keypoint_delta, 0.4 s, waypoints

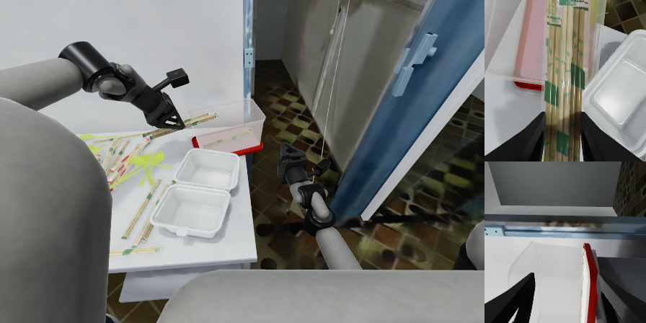R 126 469 500, -23 -6 97, -1 100 6, 52. L -176 352 491, 47 83 28, 46 4 -89, 29. Base. Camera 510, -1 72 70, 100 1 0

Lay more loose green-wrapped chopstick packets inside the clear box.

R500500500500496500500505500 L615476599458521472497524423 B500500499
